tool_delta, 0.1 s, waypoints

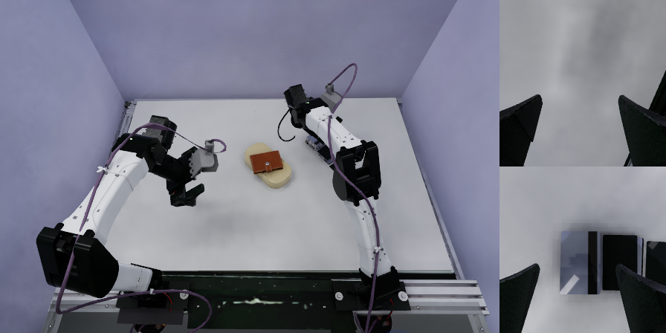R 235 807 669, 61 62 49, 63 -1 -78, 86. L -181 717 381, 52 85 10, 21 -1 -98, 85. Camera 885, -2 84 53, 100 2 0

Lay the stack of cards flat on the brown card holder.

R484503517500500500501 L500500500501501501501
